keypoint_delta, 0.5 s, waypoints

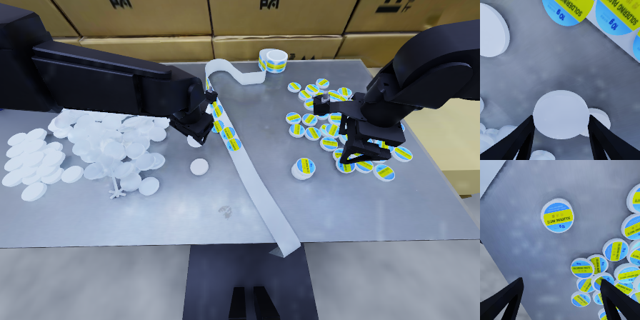R 227 277 190, -1 100 0, 27 0 96, 77. L -137 364 280, -11 99 1, 86 10 -51, 52. Base. Camera 428, -1 87 49, 100 1 0

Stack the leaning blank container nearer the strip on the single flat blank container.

R499500500502500496502500505 L496514457502495515530506482 B500500500
